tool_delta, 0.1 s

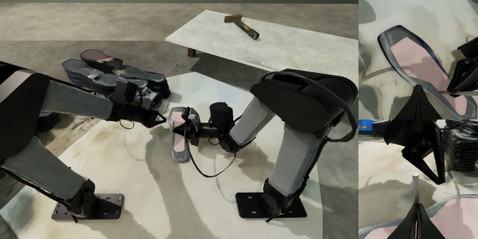R -9 499 338, -93 30 21, 22 0 98, 4. L -63 494 387, 75 61 27, 59 -43 -68, 0. Camera 548, 0 79 62, 100 0 0

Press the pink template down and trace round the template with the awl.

R471493496498491508496 L475526458531511508500
